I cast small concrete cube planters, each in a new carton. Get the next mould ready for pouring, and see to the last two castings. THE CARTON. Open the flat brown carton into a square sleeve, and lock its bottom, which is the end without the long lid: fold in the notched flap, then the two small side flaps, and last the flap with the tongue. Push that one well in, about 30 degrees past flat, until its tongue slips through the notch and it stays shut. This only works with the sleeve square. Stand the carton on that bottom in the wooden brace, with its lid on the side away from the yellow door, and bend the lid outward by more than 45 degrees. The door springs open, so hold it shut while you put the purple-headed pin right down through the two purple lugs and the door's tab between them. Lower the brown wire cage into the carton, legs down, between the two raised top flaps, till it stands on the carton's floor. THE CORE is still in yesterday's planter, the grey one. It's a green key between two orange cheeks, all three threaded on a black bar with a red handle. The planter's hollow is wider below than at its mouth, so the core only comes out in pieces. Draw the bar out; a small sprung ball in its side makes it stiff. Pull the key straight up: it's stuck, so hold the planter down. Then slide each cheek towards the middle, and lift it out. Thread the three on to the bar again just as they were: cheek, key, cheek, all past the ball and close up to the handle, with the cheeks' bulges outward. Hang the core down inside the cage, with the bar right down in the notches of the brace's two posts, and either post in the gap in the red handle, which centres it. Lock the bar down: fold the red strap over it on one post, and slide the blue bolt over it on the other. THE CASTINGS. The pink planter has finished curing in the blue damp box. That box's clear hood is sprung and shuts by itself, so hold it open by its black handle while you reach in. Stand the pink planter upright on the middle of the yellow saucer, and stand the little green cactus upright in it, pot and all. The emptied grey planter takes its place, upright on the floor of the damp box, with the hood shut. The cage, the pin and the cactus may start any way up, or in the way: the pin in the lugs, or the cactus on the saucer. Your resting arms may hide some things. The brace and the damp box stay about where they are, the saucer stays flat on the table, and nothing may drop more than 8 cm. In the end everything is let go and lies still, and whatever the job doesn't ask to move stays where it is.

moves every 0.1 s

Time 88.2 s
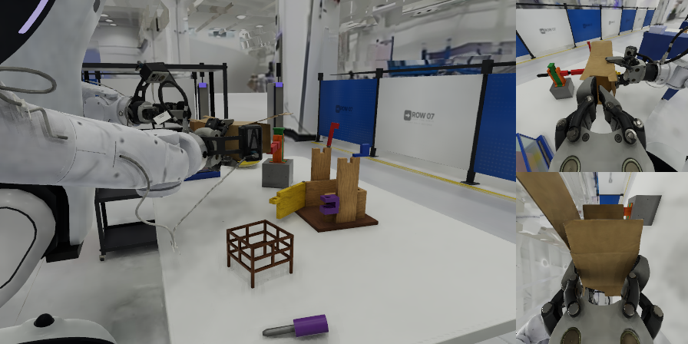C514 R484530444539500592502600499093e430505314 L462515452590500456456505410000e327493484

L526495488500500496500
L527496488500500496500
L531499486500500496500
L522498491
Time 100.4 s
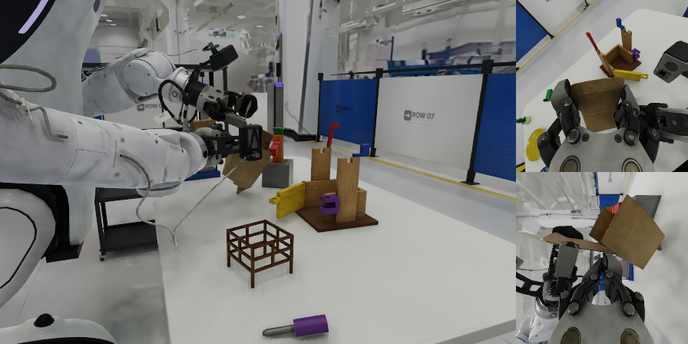C514 R484530444538500592502600499000e430505314 L500517438590539480466533412077e367516469

hold
hold
R494500487
R488500474
R489497467498500496500 L494497498500505500500
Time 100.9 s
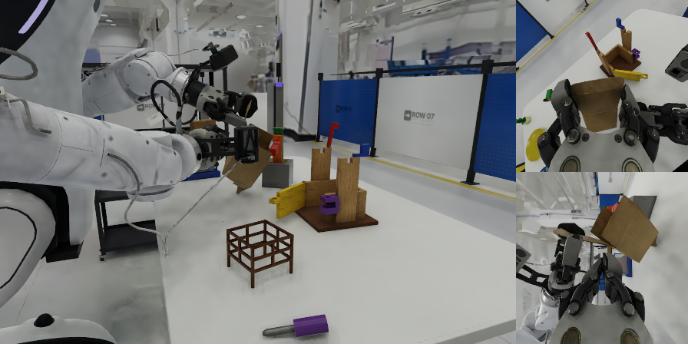C514 R482530437538500592503600498000e429501309 L500517437589540479465533412077e367515469

R494493467496500492500 L488493496500509500500
R508483467491500480500 L486491498500511500500
R518475467487500470500 L486493497500513500500
R521480481483494475514 L488495498499515500500
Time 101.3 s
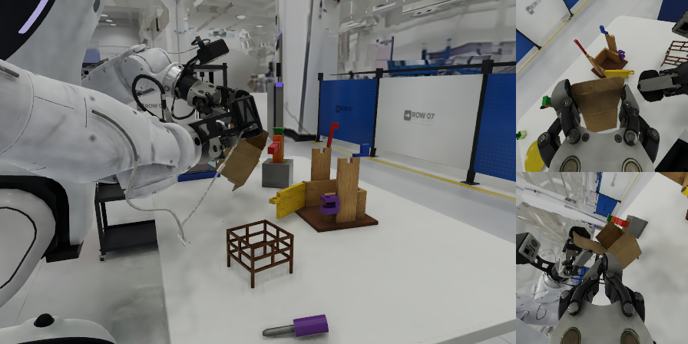C514 R485525424537504593532593483001e433490299 L494514433584540462449531420077e365515476

R516491494478487484507 L491495498498517500500
R514494502474481491508 L493495499498518500500
R513496505472479495500 L494495499498518500500
R513496509472479496510e531499513 L494496499498518500500
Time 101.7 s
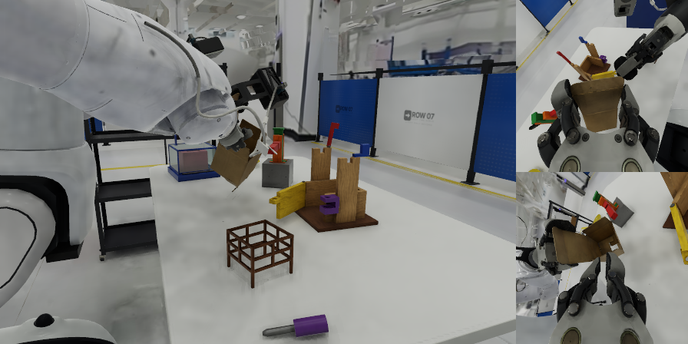C514 R488527424513538592549578461011e445482297 L489513430570538439429527435077e368513486

R513497511472479496507 L494495499498518500500
R515498513473479496511 L494496499499518500500
R516500514472479496507 L495495499499518499500e522486540
R516501514471479497511 L499496502499510499500e516486537
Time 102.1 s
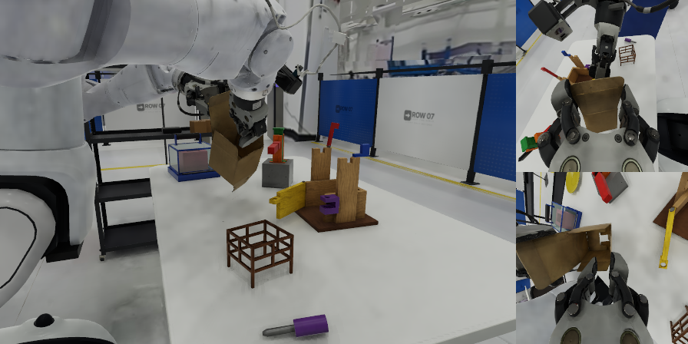C514 R492530426489573568566557451024e461485311 L485511428553535422415525453077e374511496

R515501514471479497507 L501501506502503500500
R511500509484488498505 L500501502
R506499505496497499500 Le502497507
R501502499 Le501497506
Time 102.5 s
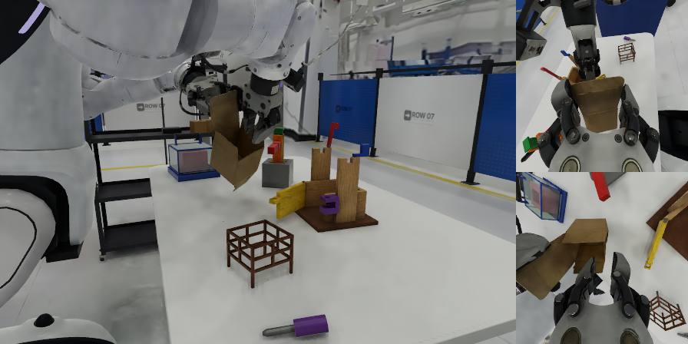C514 R495530429482584551574546451030e473484325 L485511429551536422414525455077e376509501

hold
hold
hold
R499512505501498501500
R500521509502497502500
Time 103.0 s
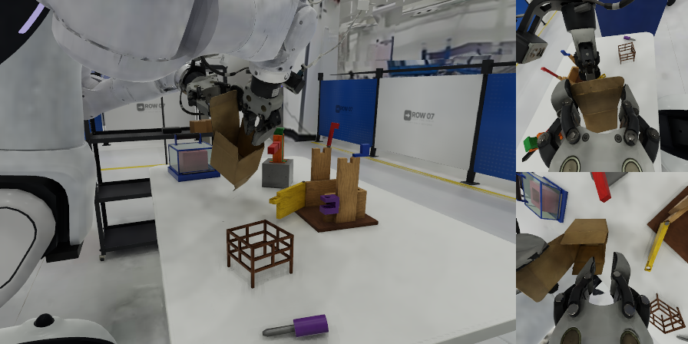C514 R495532430480584551575547453030e473485326 L485511429551536422414525455077e376508502

R500519507501499502500
R499515506
R497513508
R495514507e502500504
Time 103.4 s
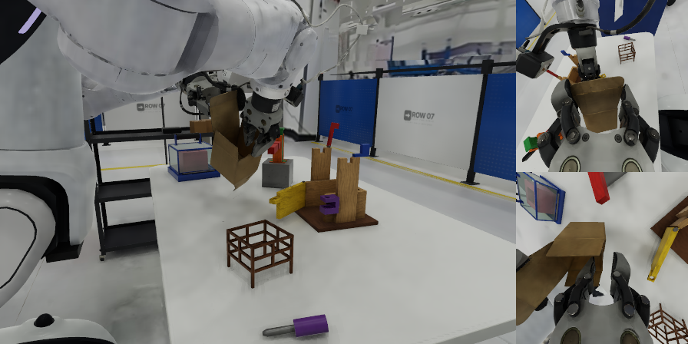C514 R494538433479583552574548453030e473487329 L485511429551536422414525455077e376508502

R497508504e503497501
R499506502
R500506503
R499507504
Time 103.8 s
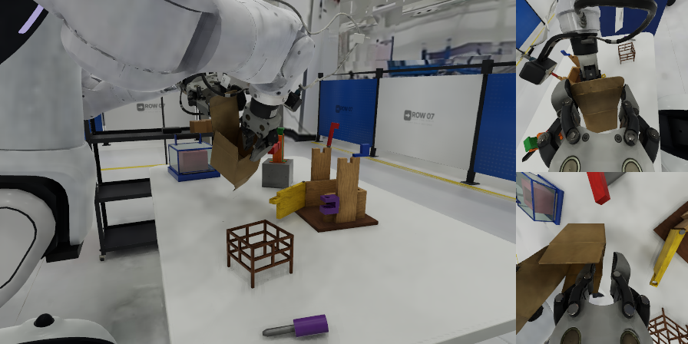C514 R494540434479583552574548453030e473487330 L485511429551536422414525455077e376508502

R498508504
R498508504
R498508504
R498505503500500501470
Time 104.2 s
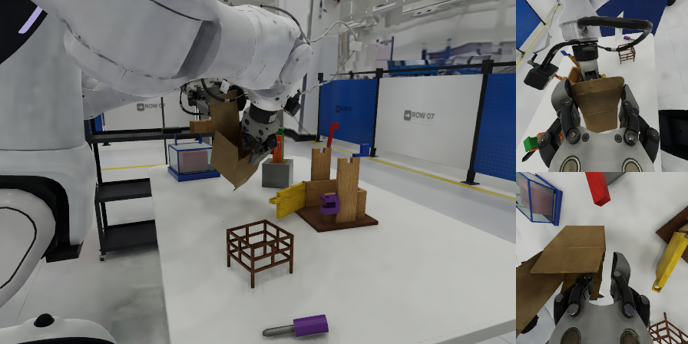C514 R493543436479583552574548453024e473488331 L485511429551536422414525455077e376508502

R499502501500500501470
R499501500501500500483
L500500500500500500504
L500500500500500500504
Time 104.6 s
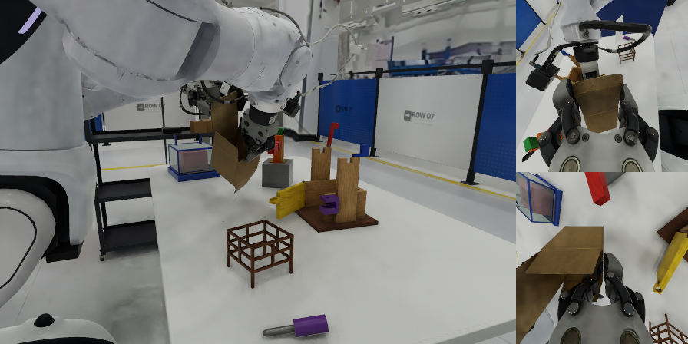C514 R493543436479583552574548453002e473488331 L485511429551536422414525455072e376508502

hold
hold
hold
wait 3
L500500500500500500524
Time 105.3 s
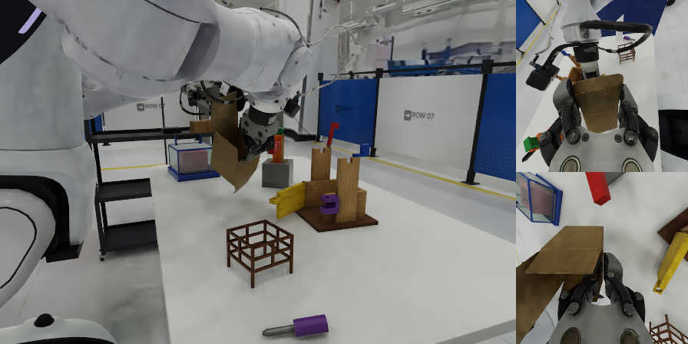C514 R493543436479583552574548454002e473488331 L485511429551536422414525455075e376508502

L500500500500500500524
L500500500500500500517
hold
hold
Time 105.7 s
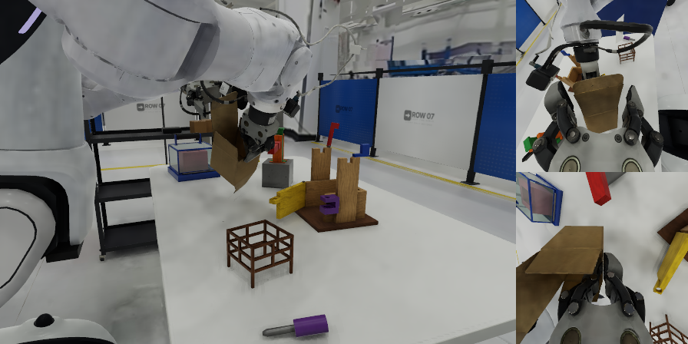C514 R493543436479583552574548454002e473488331 L485511429551536422414525455095e375508502

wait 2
L492496511
L484492522
L480503526496496499485e467482523
L478514523492493499485e457482517
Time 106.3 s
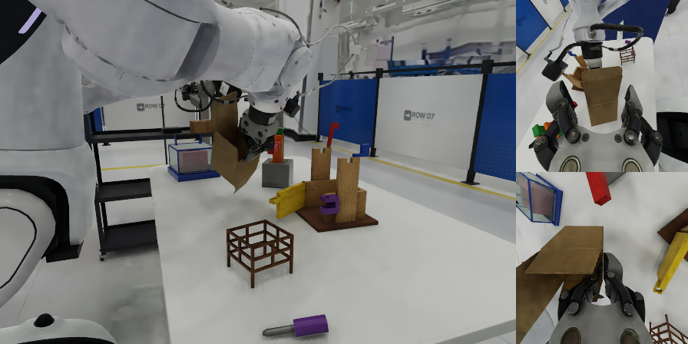C514 R493543436479583552574548454002e473488331 L480508436555530422417525451086e367504507

R498492499501500503499 L474526522491493500473
R496485499503500506499 L475526520490493500481
R490487497510501515499 L475528519490492501473
R483493496515502523499 L476527519490492501482
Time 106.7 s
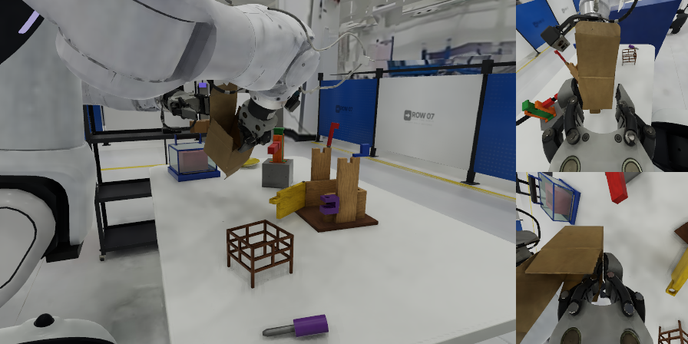C514 R489537436466572561565564460002e471489329 L472515445564516425423519439054e351499507

R482502491516504527499 L475526519489492500473
R481501492516504528499 L476526519489492500482
R482502491516504528499 L476527519489492500473
R481501493516503528499 L477526519490492500482
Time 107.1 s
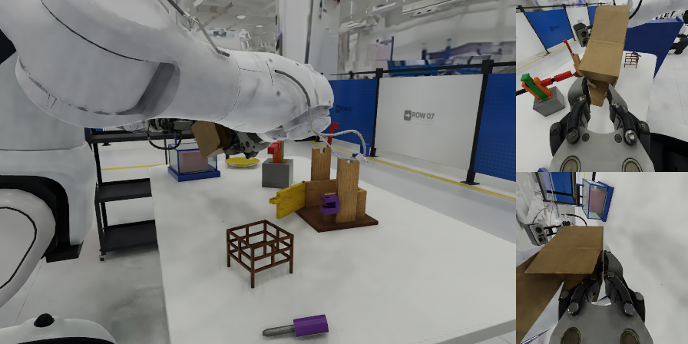C514 R481534434449541575537590476002e465494327 L465521452571504430430512430027e342496504

R481502493516503528499 L477525519489492500473e484493493
R481502493516503528499 L477524519489492500482
R489504495509502516499e492508504 L485517510494495501493
R496506498502501505499e500500500 L493509501
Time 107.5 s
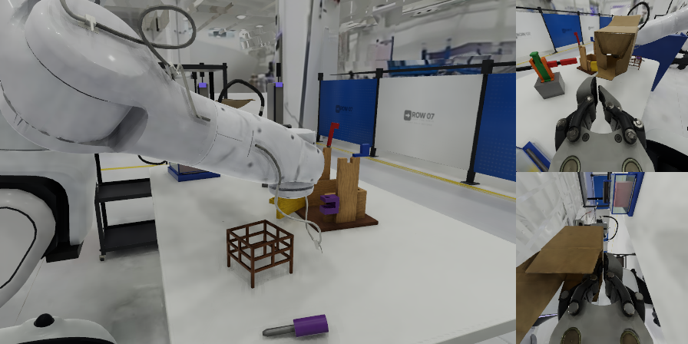C514 R475533432443506582504600496002e459501329 L458529459578495438438503422000e337494502

R500502499 L498501498
L499501499
hold
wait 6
R495492498499494500499 L498495494500505499517
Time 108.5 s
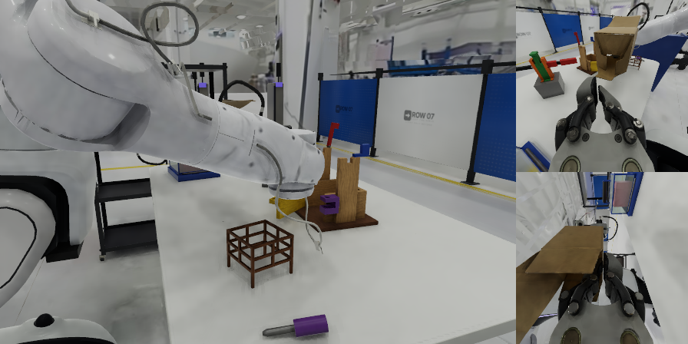C514 R475533432443506582504600495002e459500329 L458529459578495438438503422000e337494501

R490485496498489500499 L497489490500509498517
R494487499499492500499 L499485491501510497530
R497495501 L500486492501508497519
Re509491497 L500489494501506497511
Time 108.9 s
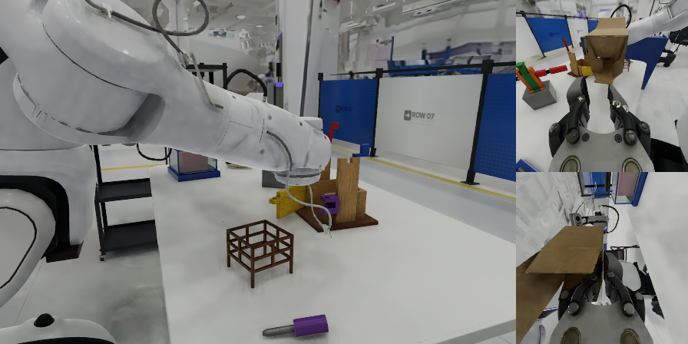C514 R472529431436506576504600495002e462498330 L456525455569493428428504431031e340493505

Re510489496 L501493496501504498500
R499502498 L501494497501503499518
L500493496500504499518
L500492496500505498512
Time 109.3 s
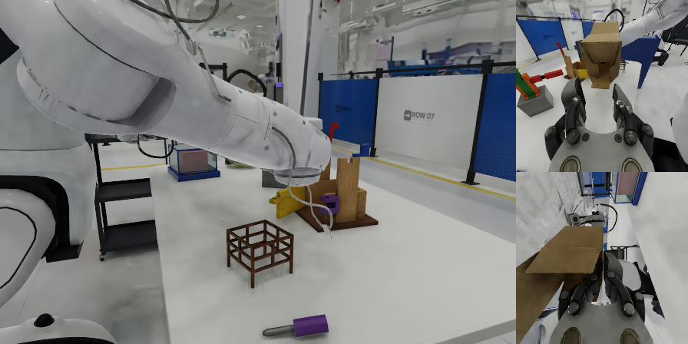C514 R472529431435507576504600494002e465496329 L455522453565492424424505435049e341493506

L501492497500504498500
Re507493498 L500494497501504499500
Re507493498 L500496498
R499502500 L501497500
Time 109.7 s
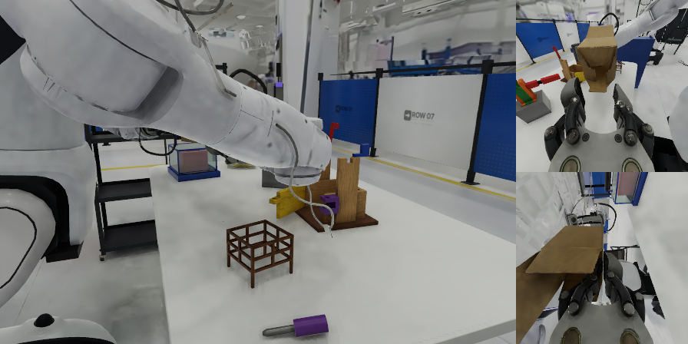C514 R472529431435507576504600494002e466494329 L455521452561491421422506438050e342493508

L501498500
hold
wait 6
L507500492499502500500
L513501484499504501500
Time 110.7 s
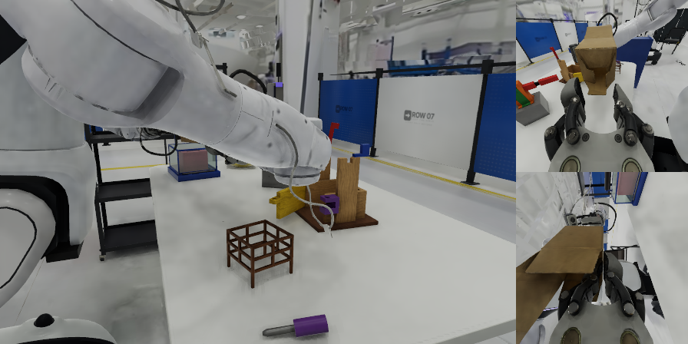C514 R472529431435507576504600494002e466494329 L456521449559492420420506440050e344494508

L518499481499504500500
L518497482499503500500
L515497485499502500500e518508502
L512497487499502499500e516505505
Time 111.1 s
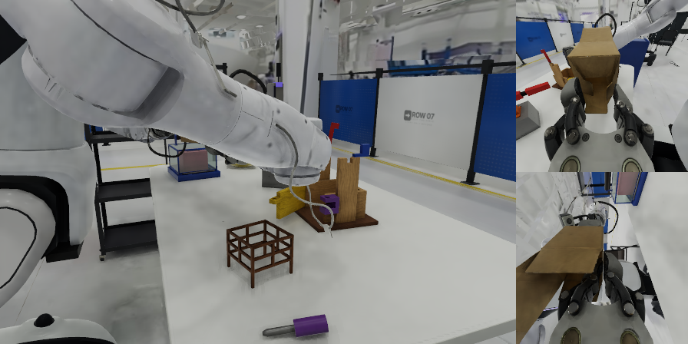C514 R472529431435507576504600494002e466494329 L462520443557491418418504443050e350499506

L508499492501502499489
L506499495501502500489
L505499496500501500485
L505499496499501499490
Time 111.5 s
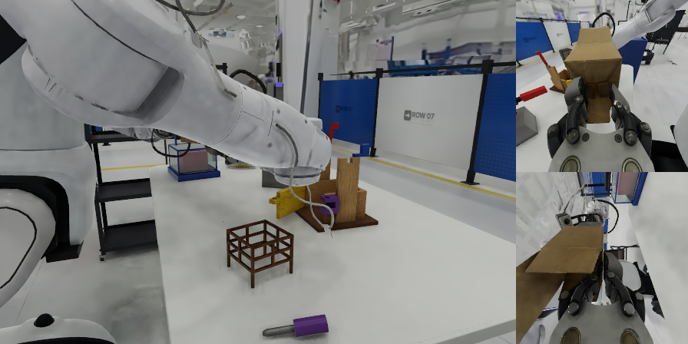C514 R472529431435507576504600494002e466494329 L464520440554491416416505446035e354500507

L504500495500501500493e507500504
L505500495e507499506
L504499495
L505499495
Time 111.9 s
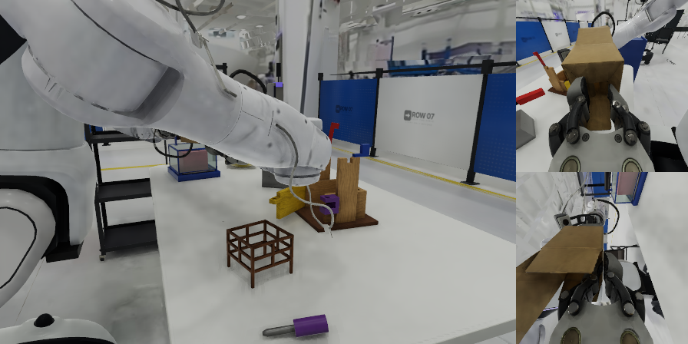C514 R472529431435507576504600494002e466494329 L466520438553492416416505446031e356500508

L503499497
L502499499
L495500507499498500500
L489501514499497500500
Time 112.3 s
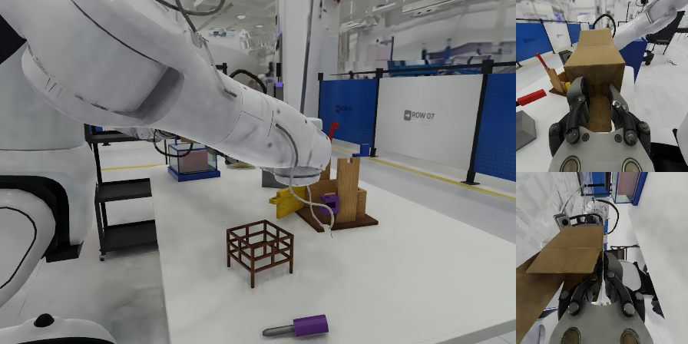C514 R472529431435507576504600494002e466494329 L465519439554491417417505445031e355500508

L483504519500496500500
L483505519500496501500
L486505515e489486510
L489504512500498501500e492488509
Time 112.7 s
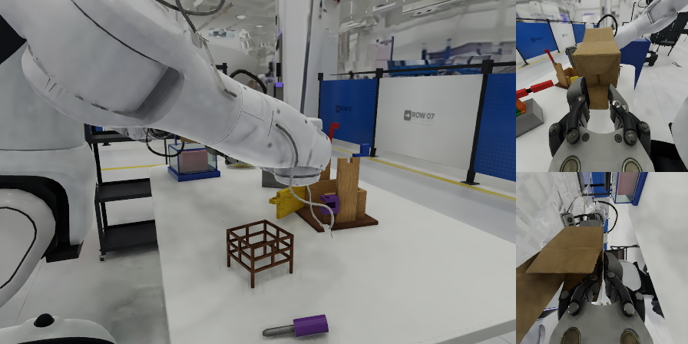C514 R472529431435507576504600494002e466494329 L461520445558490419419505442031e350495511

L491503510
L491503508
L494501508500498500500
L494502507
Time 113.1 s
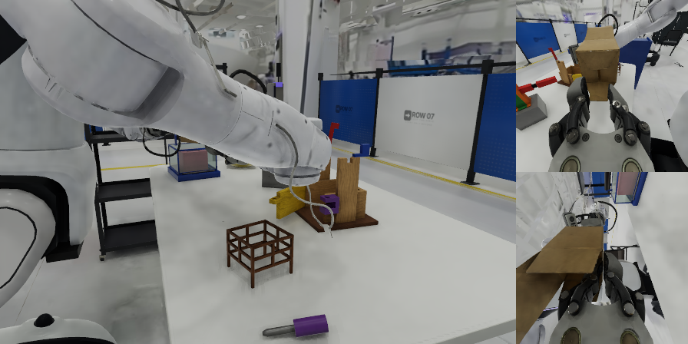C514 R472529431435507576504600494002e466494329 L458521449559491420420505440031e348492513

L494502506
L494502506500499501500
L495502507
L496501504
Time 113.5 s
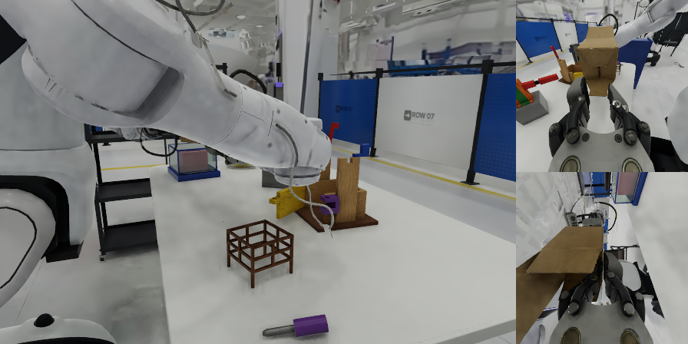C514 R472529431435507576504600494002e466494329 L456521451560491421421504439031e346490514

L499501502
hold
hold
L499506502500497500485
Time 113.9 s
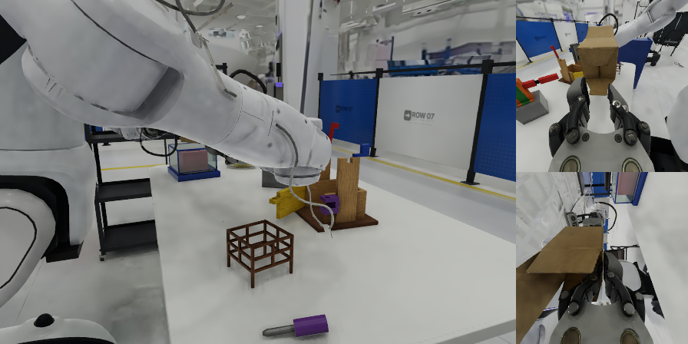C514 R472529431435507576504600494002e466494329 L456521452561491421421504439028e346490514

L497512504500494500485
L496517503499494501481
L496517502498494502488
L499525499499494502488
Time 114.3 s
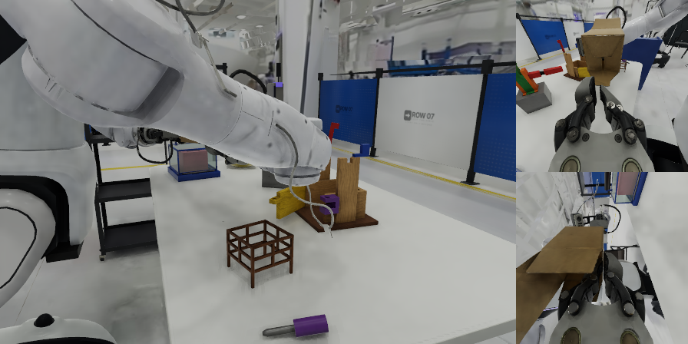C514 R472529431435507576504600494002e466494329 L455527453567491427427503432002e344492511

L500534495499494501500
L510525485499495501500
L520510477499497500500
L518490480499501499500
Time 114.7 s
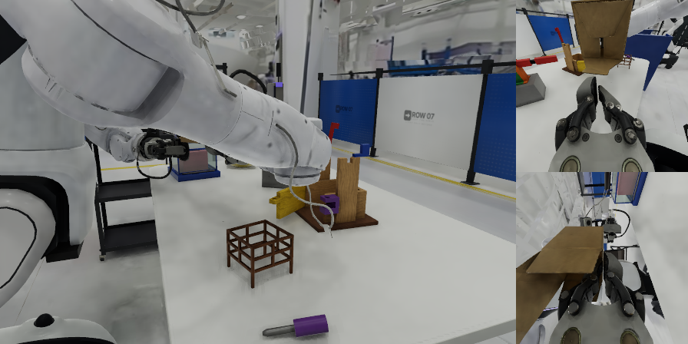C514 R472529431435507576504600494002e466494329 L458536448571491430430502428000e346498505

L512481487500504499500
L507474493500505498500
L506473496501506499500
L506476494501507499500
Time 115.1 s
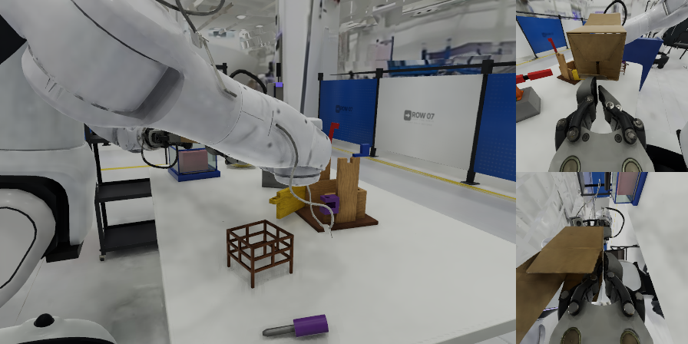C514 R472529431435507576504600494002e466494329 L462526443565491425424502434000e348498506

L508478493501507498500
L510485491500504499500
L510489490
L509493489
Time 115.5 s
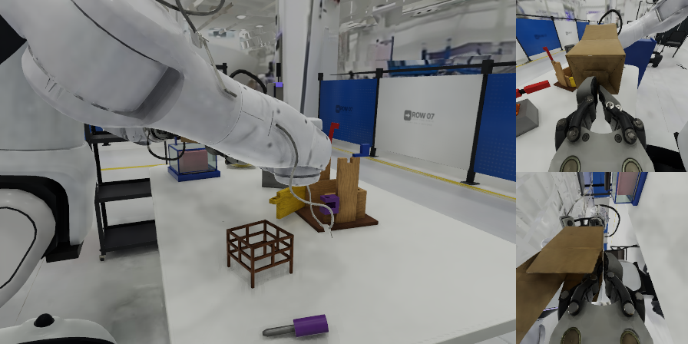C514 R472529431435507576504600494002e466494329 L465521440561491422421503438000e351499507

L508495490
L508497491
L507497491
L505497494
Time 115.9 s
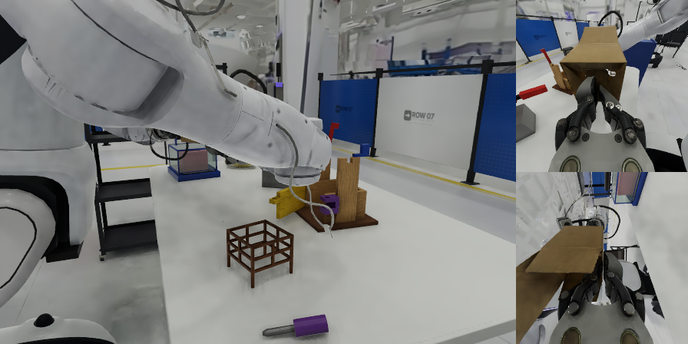C514 R472529431435507576504600494002e466494329 L467521437561491422421503438000e353501506

L502498497
L494500506
L488501514
L483503520
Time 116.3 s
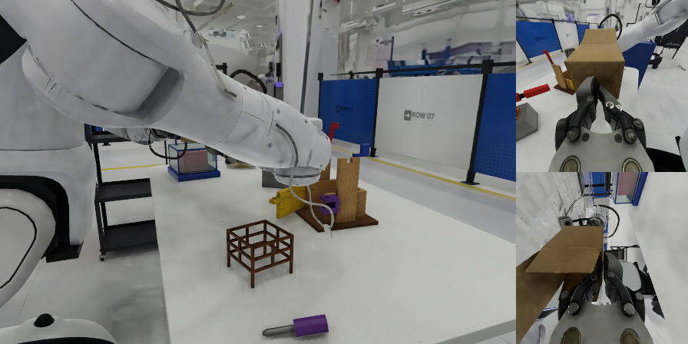C514 R472529431435507576504600494002e466494329 L465520440561490422421503438000e351499507

L483503520
L485503516
L487502513
L489501511
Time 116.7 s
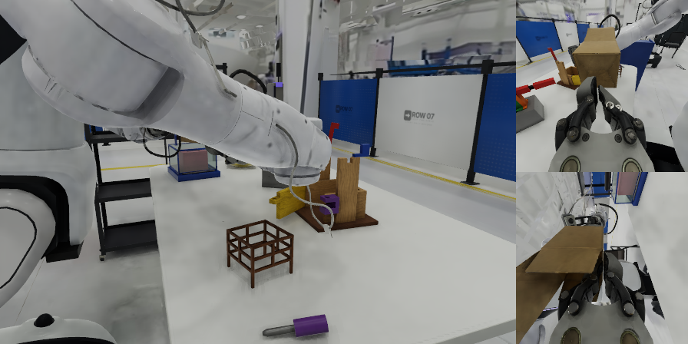C514 R472529431435507576504600494002e466494329 L460520446561490422421503438000e348494511

L492501510
L493501508
L494501506
L494501506
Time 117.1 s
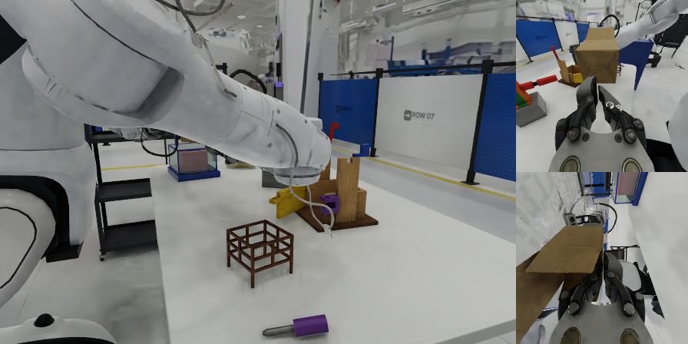C514 R472529431435507576504600494002e466494329 L457520449561490422421503438000e346492513

L495500506
L495500506
L496500504
L498501502
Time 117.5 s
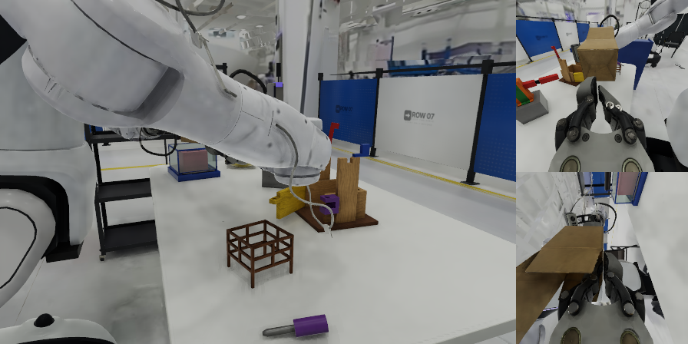C514 R472529431435507576504600494002e466494328 L456520451561491421421503438000e346490514

hold
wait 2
R507500495491512502499
R514500491483524505499
R514500486480527506499
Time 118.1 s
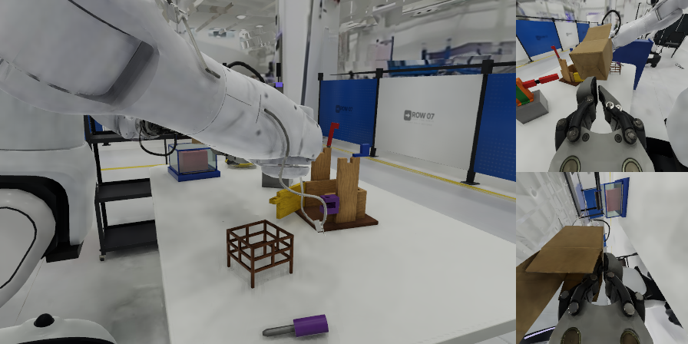C514 R478530429454518587496597477002e462489317 L456520451561490422421503438000e345490514

R511497489481526506499
R512497489480526505499 L507502498503494503500
R512497489480526505499 L515505497506487506500
R512497490481526506499 L516502493505484508500
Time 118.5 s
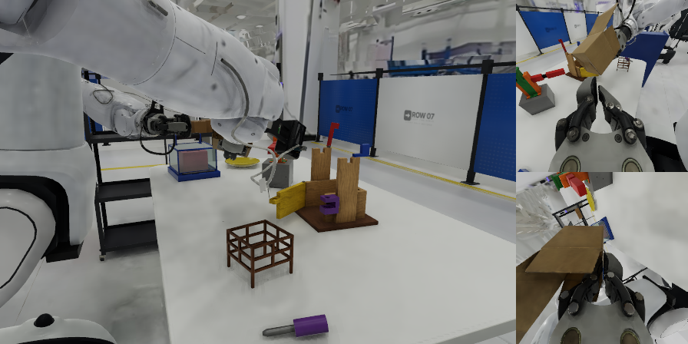C514 R486531426488543589473585455002e456480302 L461523451571500430430503429000e343490511

R512497490481526506499 L515502493505484508500
R512497489480526505499 L515502492505485508500
R513496490480526505499e494509501 L516502493505484508500
R513496490481526505499e497521511 L516501492504484507500
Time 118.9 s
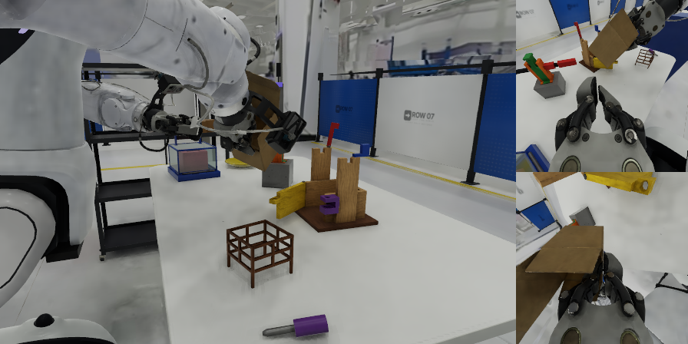C514 R493533421516568571446566448002e454479301 L468525450585515449448503414000e339493504

R514495491482526505499 L516501491504485507500
R515495490480527505499 L510499493502491504500
R517495490479528505499 L505495494
R518495490478530505499e530522553 L502498498
